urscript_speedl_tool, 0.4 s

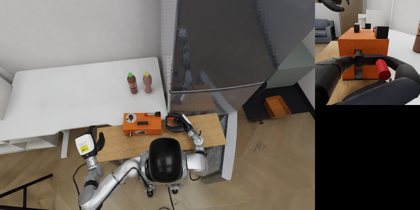R 61 1038 420, -100 -5 5, 5 -3 100, 58, tips -19 87 193, -20 159 200, -18 101 111, -37 101 107, -57 105 101. L -338 900 313, 20 50 84, -50 -69 53, 37, tips 10 96 192, 12 148 197, 12 102 112, 31 108 109, 50 113 101. Camera 1120, -1 89 46, 100 1 0

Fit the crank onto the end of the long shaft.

speedl(in_tool([-0.002, 0.000, 0.007, 0.00, 0.01, 0.00]), a=5) # right
rq_move(226) # right
set_thumb([0.000, 0.000, 0.000]) # right
set_index([0.000, 0.000, 0.000]) # right
set_middle([0.000, 0.000, 0.000]) # right
set_ring([0.000, 0.000, 0.000]) # right
set_little([0.000, 0.000, 0.000]) # right
speedl(in_tool([0.000, 0.000, 0.000, 0.00, 0.00, 0.00]), a=5) # left
rq_move(151) # left
set_thumb([0.000, 0.000, 0.000]) # left
set_index([0.000, 0.000, 0.000]) # left
set_middle([0.000, 0.000, 0.000]) # left
set_ring([0.000, 0.000, 0.000]) # left
set_little([0.000, 0.000, 0.000]) # left
